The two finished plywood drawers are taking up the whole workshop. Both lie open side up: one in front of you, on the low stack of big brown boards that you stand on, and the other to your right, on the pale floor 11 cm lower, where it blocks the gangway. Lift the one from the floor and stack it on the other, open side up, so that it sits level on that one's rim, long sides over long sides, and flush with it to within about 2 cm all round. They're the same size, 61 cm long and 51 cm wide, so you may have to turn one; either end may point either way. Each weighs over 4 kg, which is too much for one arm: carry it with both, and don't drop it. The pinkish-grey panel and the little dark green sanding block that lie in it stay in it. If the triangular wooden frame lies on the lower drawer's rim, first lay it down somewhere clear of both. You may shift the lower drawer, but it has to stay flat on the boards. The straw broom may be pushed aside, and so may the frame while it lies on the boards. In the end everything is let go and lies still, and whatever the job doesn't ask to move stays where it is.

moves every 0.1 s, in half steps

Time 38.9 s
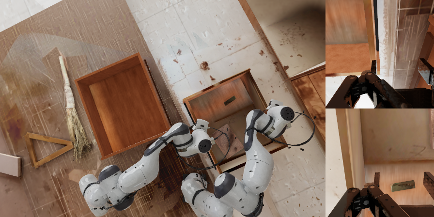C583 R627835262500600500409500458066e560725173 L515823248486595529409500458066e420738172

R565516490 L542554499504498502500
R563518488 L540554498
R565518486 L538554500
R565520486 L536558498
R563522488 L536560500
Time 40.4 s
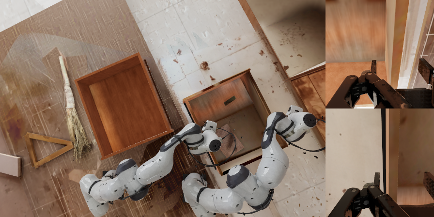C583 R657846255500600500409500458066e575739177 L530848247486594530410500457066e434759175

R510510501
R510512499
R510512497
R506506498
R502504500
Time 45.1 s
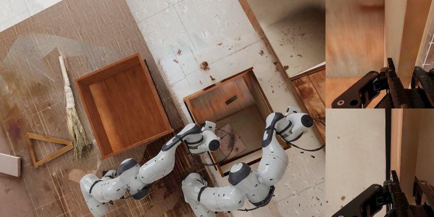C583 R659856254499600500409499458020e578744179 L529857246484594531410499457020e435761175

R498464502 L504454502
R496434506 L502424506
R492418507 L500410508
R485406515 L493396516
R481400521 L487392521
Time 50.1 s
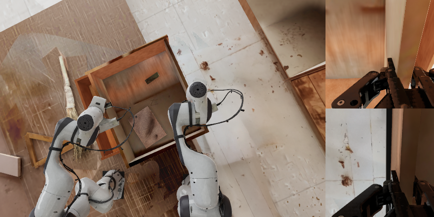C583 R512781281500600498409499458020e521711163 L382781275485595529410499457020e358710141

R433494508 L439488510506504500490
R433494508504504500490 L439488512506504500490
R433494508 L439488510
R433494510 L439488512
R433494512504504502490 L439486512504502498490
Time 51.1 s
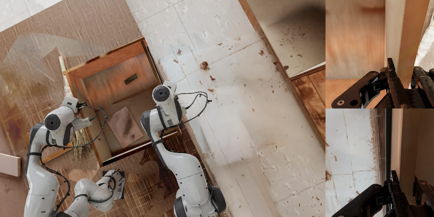C583 R476781278500600498408499461020e517712166 L345782276486594530408499460020e352711137

R431494512 L437486516
R437498512 L443488516
R443500512504504502490 L449492517504504500490
R459510513 L467502516
R469516516 L475508514
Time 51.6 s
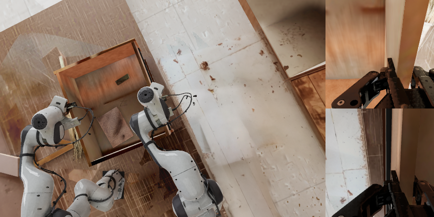C583 R461784277500600498407499462020e515714170 L331784277486594530408499462020e351711138

R487524517 L493516514
R499524516 L505518512
R503520516 L509512513
R501506516 L507498512
R497502516 L503494512
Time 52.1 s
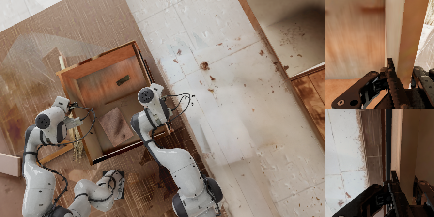C583 R461790277500600498407499462020e515714171 L330791277487594530407499462020e352711140

R497504516 L503496510
R499508514 L503502510
R499510514 L505502510
R499510514 L505500512
R499516514 L505504512
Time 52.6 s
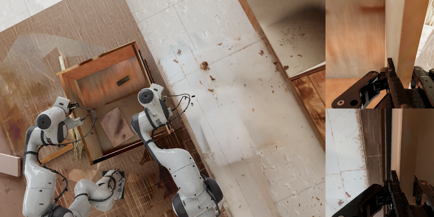C583 R460792277500600499407500462020e515714171 L330792277487594530407499462020e352711140

R499516514 L505504512
R499516514 L505504510
R499516514 L505504510
R499516514 L505504510
R499516512 L505504510
R499516512 L505504510
R499516512 L505504510
R499516512 L505504510
R499514512502502500540 L505502510502500500540
R499514512502502500540 L505502510502500500540
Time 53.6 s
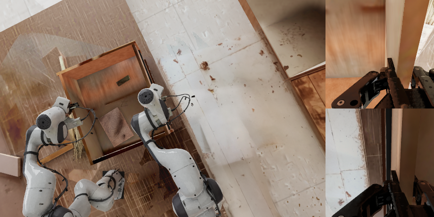C583 R460791278500600500407500463024e515714171 L330791278487594532407500462024e352711140

R499514512502500500539 L505502510502500500540
R504514504498500500531 L504516494496500500531
R504482506500500500522 L502484496500500500522
R502452502500500500513 L500454494500500500512
R500416498 L503418488
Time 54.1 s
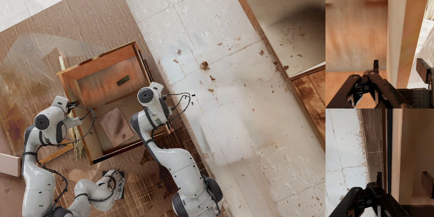C583 R460786279500600501407500463060e515714172 L331785278487594533407500463060e352711139

R500404496 L503402486
R500394498 L505392486
R500392500 L503394486
R500438502 L503440490
R500486502 L502486494
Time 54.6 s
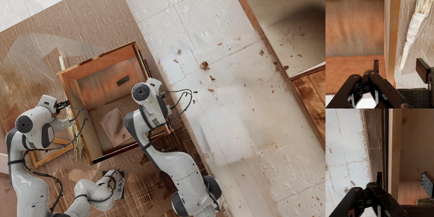C583 R460763279499600500407499463060e514715173 L332763276487594532407500462060e351712135

R500516502 L502516500
R500506502 L500506502
hold
hold
hold
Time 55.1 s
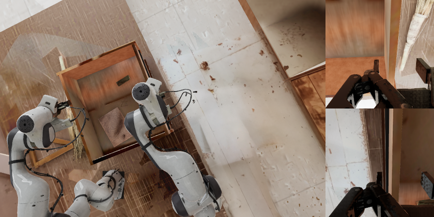C583 R460764279500600500407500463060e514715173 L332764276487594532407500462060e351712135

hold
hold
hold
hold
hold
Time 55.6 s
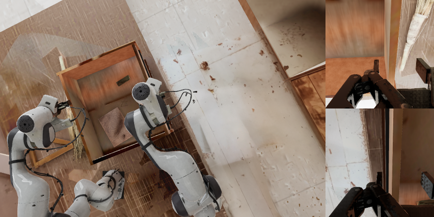C583 R460765279500600500407500463060e514715174 L332764276487594532407500462060e351712135

hold
hold
hold
hold
hold
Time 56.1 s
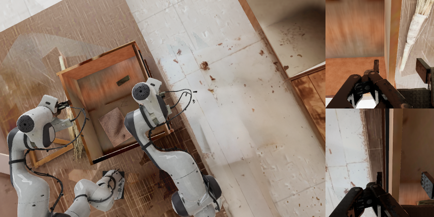C583 R460765279500600500407500463060e514715174 L332764276487594532407500463060e351712135

done
